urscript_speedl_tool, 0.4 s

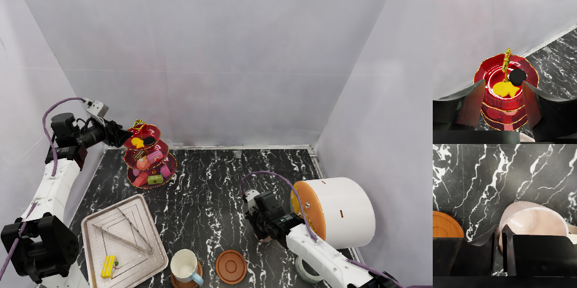R 146 786 332, -24 85 47, 86 -4 51, 7. L -345 532 601, 57 15 81, 82 -1 -57, 57. Camera 857, 0 71 70, 100 0 0

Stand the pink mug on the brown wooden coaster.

speedl(in_tool([0.020, 0.004, -0.094, 0.00, -0.01, 0.01]), a=5) # right
rq_move(255) # right
speedl(in_tool([0.000, 0.000, 0.000, 0.00, 0.00, 0.00]), a=5) # left
rq_move(104) # left
